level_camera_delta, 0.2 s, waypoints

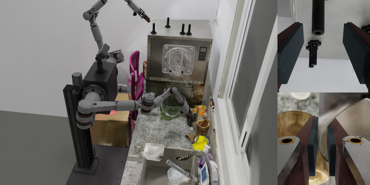R 425 1347 1587, 50 86 -3, 20 -8 98, 8. L 72 663 1942, 71 70 3, -4 0 100, 38. Base. Head 3 41. Camera 1631, 0 56 83, 100 0 0

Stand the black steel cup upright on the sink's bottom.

R500500499500500500492 L500501500500500500501 B500500500 E499497
